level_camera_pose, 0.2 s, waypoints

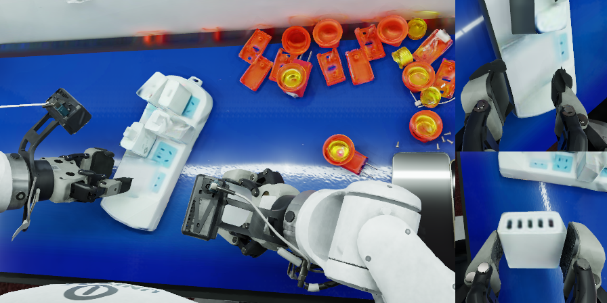R -222 743 89, -79 57 22, 27 0 96, 62. L -417 797 146, 52 84 16, 75 -36 -55, 42. Camera 848, -28 94 20, 96 29 0
R445686272421557522527500596062 L396699286552584516575464445042

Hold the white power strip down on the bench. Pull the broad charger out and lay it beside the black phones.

R458686270431570517522499597040 L398698286546585527579474444082
